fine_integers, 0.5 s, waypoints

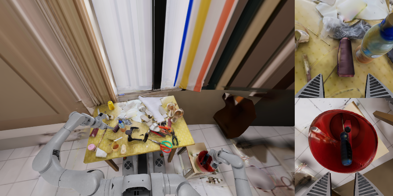R 220 -642 3, 29 -24 -93, 64 77 0, 45. L 514 298 131, 30 -28 -91, -53 -85 9, 79. Camera -77 -61 1121, 69 -3 -72, -6 -100 -3
21964,-64205,277,9453,26103,-1834,4485,51377,29763,13070,27911,-7687,5545,7949

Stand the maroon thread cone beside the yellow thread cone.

21963,-64210,264,9470,26096,-1833,4558,51736,29190,11680,28262,-7722,4596,6562
